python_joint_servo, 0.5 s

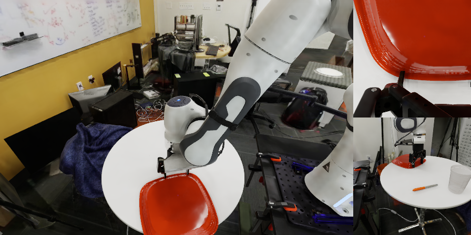R joints 16 34 -10 -125 15 157 58, 548 41 6, 1 0 -100, 91 42 1, 87. Camera 461 462 601, 17 -79 -58, -98 -22 1
arm.servo_j([0.281, 0.587, -0.181, -2.185, 0.254, 2.747, 1.015])
arm.gripper.move(0.087)

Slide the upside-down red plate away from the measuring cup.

arm.servo_j([0.323, 0.544, -0.196, -2.248, 0.257, 2.748, 1.072])
arm.gripper.move(0.088)
